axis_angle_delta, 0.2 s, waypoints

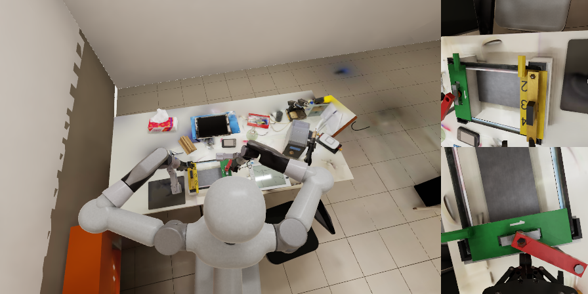R 415 -24 109, 4 34 -94, 100 -2 3, 0. L 380 223 194, 17 -35 -92, -14 92 -37, 31. Camera -80 33 1331, 46 1 -89, 0 -100 -1

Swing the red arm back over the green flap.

right position: 0.6 -1.7 2.3; rotation: 0.03 0.05 -1.00 0.9; gripper: 4.0
left position: 0.0 0.0 0.0; rotation: -0.56 0.69 0.46 0.1; gripper: 3.2
